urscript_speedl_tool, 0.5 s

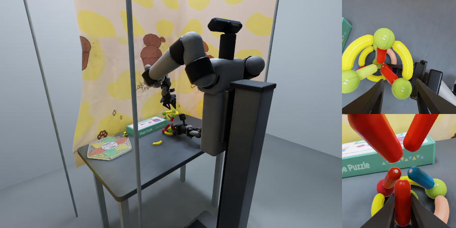R 17 553 1214, -71 18 68, 70 16 69, 17. L 10 398 1219, 37 88 30, 89 -24 -38, 39. Camera 607, 0 34 94, 100 0 0

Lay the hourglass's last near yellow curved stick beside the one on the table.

speedl(in_tool([0.000, 0.000, 0.000, 0.00, 0.00, 0.00]), a=5) # right
rq_move(255) # right
speedl(in_tool([0.004, 0.009, 0.095, 0.01, 0.04, -0.10]), a=5) # left
rq_move(140) # left
